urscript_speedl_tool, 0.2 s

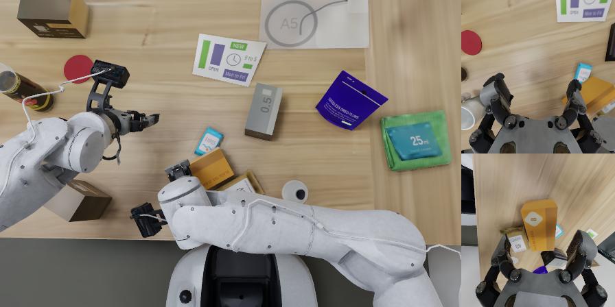R -137 749 47, -20 95 22, -39 -28 88, 116. L -264 713 227, 14 85 51, 97 0 -26, 111. Camera 866, -4 98 17, 100 4 0

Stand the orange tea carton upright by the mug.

speedl(in_tool([0.005, -0.005, 0.031, 0.00, -0.20, -0.20]), a=5) # right
rq_move(8) # right
speedl(in_tool([0.000, 0.000, 0.000, 0.00, 0.00, 0.00]), a=5) # left
rq_move(18) # left
